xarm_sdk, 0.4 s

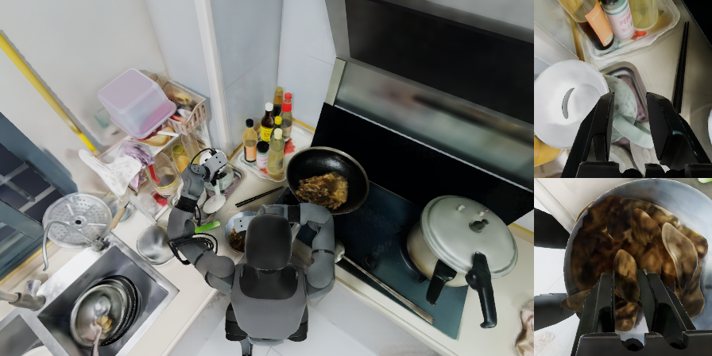R 201 87 50, -13 40 -91, 96 27 -2, 18. L 395 205 188, 60 -42 -68, -72 -64 -24, 27. Camera -176 17 999, 56 2 -83, 7 -100 3
right.set_servo_cartesian([201.0, 86.7, 49.9, -178.7, -24.7, 105.0])
right.set_gripper_position(190)
left.set_servo_cartesian([394.8, 204.8, 187.5, -160.3, -43.9, -62.3])
left.set_gripper_position(282)

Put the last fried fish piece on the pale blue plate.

right.set_servo_cartesian([202.3, 88.8, 50.9, -179.5, -24.9, 105.2])
right.set_gripper_position(150)
left.set_servo_cartesian([394.8, 204.8, 187.6, -160.2, -43.9, -62.4])
left.set_gripper_position(294)
